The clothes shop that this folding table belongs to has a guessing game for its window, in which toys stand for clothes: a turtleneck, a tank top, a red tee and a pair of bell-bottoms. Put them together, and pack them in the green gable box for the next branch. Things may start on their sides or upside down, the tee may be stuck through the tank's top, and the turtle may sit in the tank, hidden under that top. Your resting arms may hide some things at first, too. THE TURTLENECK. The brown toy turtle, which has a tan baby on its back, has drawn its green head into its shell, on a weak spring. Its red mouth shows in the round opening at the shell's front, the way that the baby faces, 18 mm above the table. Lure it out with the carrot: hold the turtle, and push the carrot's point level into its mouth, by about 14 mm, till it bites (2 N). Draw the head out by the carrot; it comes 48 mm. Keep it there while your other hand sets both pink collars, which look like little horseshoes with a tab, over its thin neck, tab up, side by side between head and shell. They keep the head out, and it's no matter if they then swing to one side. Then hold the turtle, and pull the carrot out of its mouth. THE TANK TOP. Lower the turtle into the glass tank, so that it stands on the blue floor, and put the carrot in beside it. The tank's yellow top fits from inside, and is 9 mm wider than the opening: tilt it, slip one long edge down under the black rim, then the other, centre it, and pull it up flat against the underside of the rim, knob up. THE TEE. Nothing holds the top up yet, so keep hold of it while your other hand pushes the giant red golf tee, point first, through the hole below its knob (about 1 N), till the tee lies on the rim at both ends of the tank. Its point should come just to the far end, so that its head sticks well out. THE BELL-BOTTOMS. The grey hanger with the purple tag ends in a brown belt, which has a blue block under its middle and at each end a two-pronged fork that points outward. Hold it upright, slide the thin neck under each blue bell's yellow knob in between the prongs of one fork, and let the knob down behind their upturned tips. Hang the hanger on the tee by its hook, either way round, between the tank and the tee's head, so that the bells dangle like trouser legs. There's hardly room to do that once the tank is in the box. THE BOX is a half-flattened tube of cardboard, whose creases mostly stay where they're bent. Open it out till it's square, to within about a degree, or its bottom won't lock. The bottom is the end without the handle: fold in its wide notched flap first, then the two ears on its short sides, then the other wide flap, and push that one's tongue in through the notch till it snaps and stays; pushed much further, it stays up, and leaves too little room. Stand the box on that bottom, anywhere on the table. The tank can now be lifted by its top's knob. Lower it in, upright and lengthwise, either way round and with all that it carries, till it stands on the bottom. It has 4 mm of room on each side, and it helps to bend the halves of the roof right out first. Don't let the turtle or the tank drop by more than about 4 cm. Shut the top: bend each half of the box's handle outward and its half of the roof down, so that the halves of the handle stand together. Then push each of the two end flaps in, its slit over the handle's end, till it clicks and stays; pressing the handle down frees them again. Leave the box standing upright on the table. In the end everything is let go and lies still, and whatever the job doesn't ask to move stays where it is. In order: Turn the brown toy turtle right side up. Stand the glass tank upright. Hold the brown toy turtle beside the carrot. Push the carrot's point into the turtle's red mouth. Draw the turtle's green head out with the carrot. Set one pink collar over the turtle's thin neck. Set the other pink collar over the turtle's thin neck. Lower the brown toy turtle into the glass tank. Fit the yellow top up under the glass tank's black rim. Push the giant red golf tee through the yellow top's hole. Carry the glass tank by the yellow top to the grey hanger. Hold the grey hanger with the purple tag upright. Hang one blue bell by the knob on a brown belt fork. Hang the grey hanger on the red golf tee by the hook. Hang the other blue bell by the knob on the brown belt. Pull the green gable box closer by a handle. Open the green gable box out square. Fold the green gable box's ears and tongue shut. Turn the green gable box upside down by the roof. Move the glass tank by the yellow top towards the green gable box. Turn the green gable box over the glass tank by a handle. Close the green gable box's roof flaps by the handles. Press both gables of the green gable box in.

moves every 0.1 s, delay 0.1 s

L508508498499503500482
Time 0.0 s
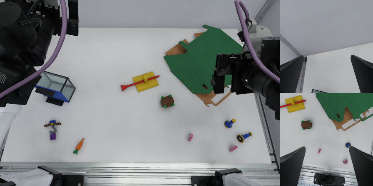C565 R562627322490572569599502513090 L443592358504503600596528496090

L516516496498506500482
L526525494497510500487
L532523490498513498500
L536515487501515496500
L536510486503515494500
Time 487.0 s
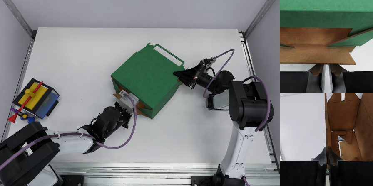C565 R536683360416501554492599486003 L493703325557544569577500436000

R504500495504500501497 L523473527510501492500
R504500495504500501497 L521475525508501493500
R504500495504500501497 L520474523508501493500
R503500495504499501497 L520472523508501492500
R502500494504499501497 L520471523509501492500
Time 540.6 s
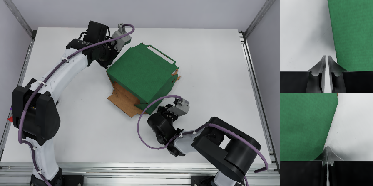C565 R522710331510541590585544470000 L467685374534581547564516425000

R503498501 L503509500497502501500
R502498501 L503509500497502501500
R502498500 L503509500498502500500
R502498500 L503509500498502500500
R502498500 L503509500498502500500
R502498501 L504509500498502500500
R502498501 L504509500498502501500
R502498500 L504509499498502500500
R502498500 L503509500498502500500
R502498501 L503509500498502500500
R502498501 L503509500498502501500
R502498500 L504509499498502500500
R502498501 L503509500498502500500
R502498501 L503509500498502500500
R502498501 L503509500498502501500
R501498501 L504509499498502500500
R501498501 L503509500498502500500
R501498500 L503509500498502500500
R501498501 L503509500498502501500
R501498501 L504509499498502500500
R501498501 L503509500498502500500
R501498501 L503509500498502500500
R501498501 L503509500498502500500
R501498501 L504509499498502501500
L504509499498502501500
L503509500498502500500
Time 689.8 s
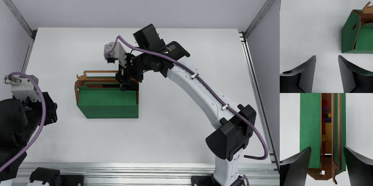C565 R480658336422563499498500600049 L422655312497552585600500503039

R497513496
R498516496499500498489
R500519496498501498489
R502520496498501499484
R502519496498501499492
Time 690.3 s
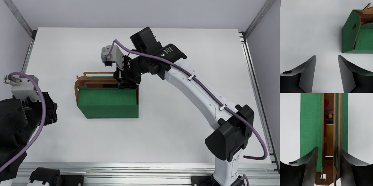C565 R479661335423564499498499600036 L422655312497552585600500503040

R502517496499501499494
R502514495
R503510495
R504510494
R504509493
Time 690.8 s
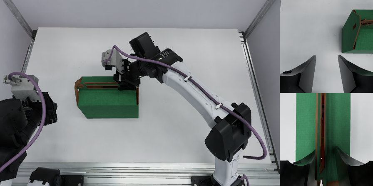C565 R478666336423564499498498600031 L422655312497552585600500503040

R505509493
R505511492
R505513492497501499500
R505513492497501499500
R506512491496501498500
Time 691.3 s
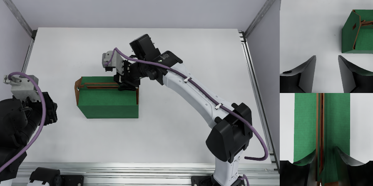C565 R478667336422563500498497600031 L422655312497552585600500503040

R506510491496501498500
R506509491496501498500
R506509491496501498500
R506509491496501498500
R506509491496501498500
R506509491496501498500
R506508491496501498500
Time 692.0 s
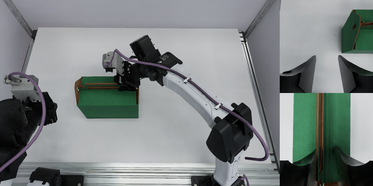C565 R478668336422563500498496600031 L422655312497552585600500503040

R505506492496501498500
R504504494496501498500
R503503495497501498500
R503502495497501499500
R503502495497501499500
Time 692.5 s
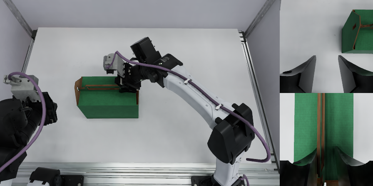C565 R479669335422563500498497600031 L422655312497552585600500503040

R503502495497501498500
R502502496497501499500
R502501496497501499500
R502501496
R502501496
R502501496
R502501496
R502501496
R502501497
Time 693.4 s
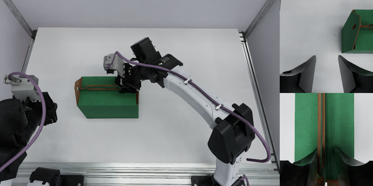C565 R479669335423563500499499600031 L422655312497552585600500503040

R502501497
R502501497
R501501498
R501501498
R501501498
R501501498
R501501498
R501500498
R501501498
R501501499
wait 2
R501501499500499499469
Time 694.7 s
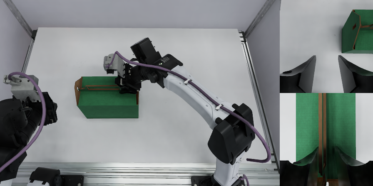C565 R479669334423564499499500600031 L422655312497552585600500503040

R501502498500499499469
R501501499500499500480
R500499501501500501495
R500499501501500501495
R500499501501500501495
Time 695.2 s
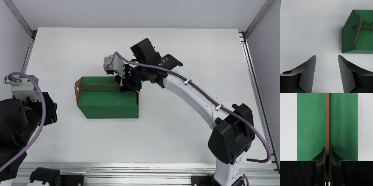C565 R480670333424564499499501600005 L422655312497552585600500503040

hold
hold
hold
hold
hold
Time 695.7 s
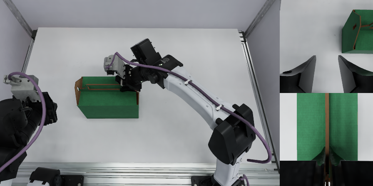C565 R480670333423564499499500600006 L422655312497552585600500503040

hold
R499500501501499500521
R499500501501499500521
R499499501501500500519
R499499502
R499499502
R499499502
